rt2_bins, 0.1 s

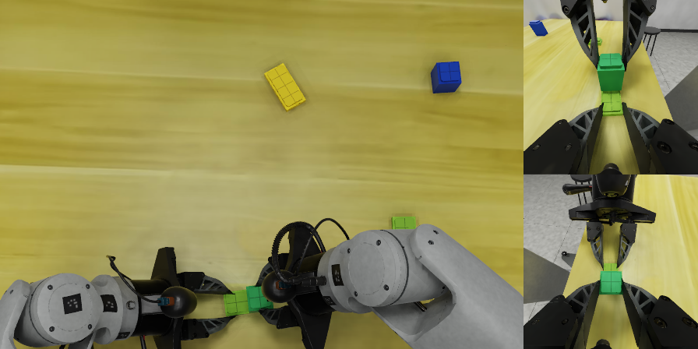R 184 6 53, -8 57 -82, 99 13 0, 31. L 180 46 12, 8 -76 -64, -100 -10 0, 31. Camera 115 3 1078, 22 0 -98, 0 -100 0

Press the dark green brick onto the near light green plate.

0 128 128 127 128 128 128 198 128 128 128 128 128 128 196
